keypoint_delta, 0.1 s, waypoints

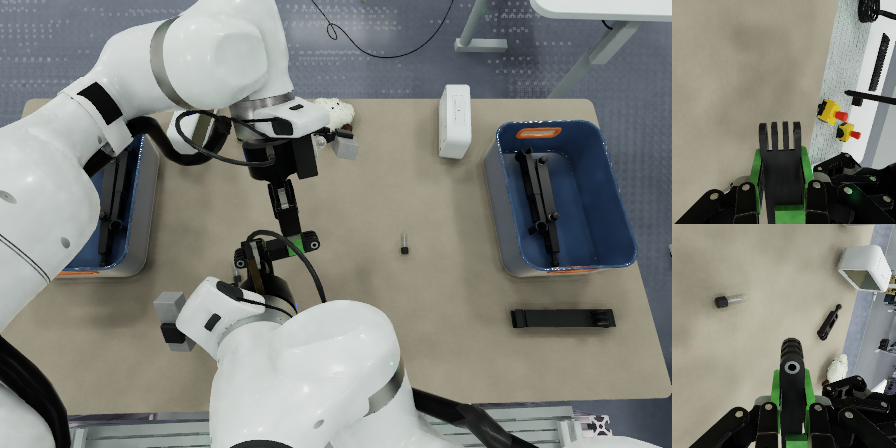R -96 595 158, -18 71 68, -16 -71 69, 20. L -47 595 180, 18 71 -68, 19 -70 -68, 33. Camera 717, 3 94 33, 100 -3 0

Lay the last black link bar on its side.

R500500499498486515505515487 L500500501504487488497512511
